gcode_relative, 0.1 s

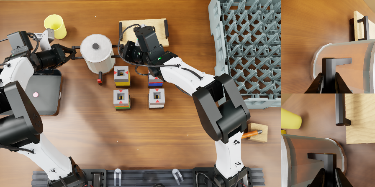R 460 89 97, 49 62 -61, 3 -71 -70, 14. L 454 284 96, 53 -60 -60, 1 -70 71, 14. Camera 33 24 898, 30 0 -95, -1 -100 -1

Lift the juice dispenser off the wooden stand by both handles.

T1 G91 G1 X0.4 Y-0.1 Z0.3 A0.0 B0.0 C0.0 S0.0
T2 G91 G1 X0.0 Y-0.1 Z0.9 A0.0 B0.0 C0.0 S0.0
